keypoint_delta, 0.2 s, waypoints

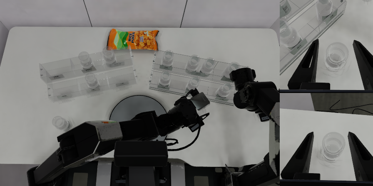R 461 750 237, 86 51 8, 8 2 -100, 53. L 204 746 229, 76 50 42, 49 -2 -87, 53. Camera 865, -1 93 36, 100 1 0

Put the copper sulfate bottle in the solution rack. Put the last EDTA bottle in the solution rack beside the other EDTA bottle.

R502500500500500503500500494 L500500500503499496498500504
